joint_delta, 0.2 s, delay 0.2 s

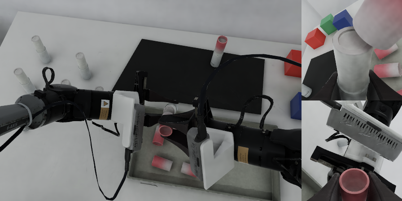R joints 19 95 -51 -89 -53 -10, 305 -9 184, 22 90 -37, 45 24 86, 24. L joints -18 114 -61 77 -57 -10, 375 -5 121, 25 -92 -30, -84 -6 -53, 23. Camera 91 -12 681, 47 8 -88, 17 -99 0

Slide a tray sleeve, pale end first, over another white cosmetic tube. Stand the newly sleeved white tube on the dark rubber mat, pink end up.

R498500491511481506489 L499486504478500487488
